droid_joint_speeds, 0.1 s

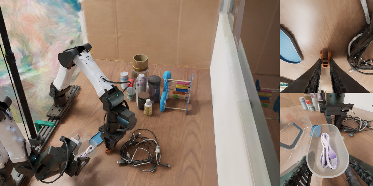R joints 13 87 7 42 -45 -29, 226 -81 60, 39 80 -45, 90 -44 -1, 56. L joints -29 122 82 -50 13 -97, 318 27 24, -10 -18 -98, 92 -40 -2, 17. Camera 579 -765 914, -13 80 -59, 99 17 0

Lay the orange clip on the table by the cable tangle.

[0.00, 0.00, 0.00, 0.00, 0.00, 0.00, 0.51, 0.03, 0.01, 0.00, 0.01, 0.00, 0.03, 0.88]
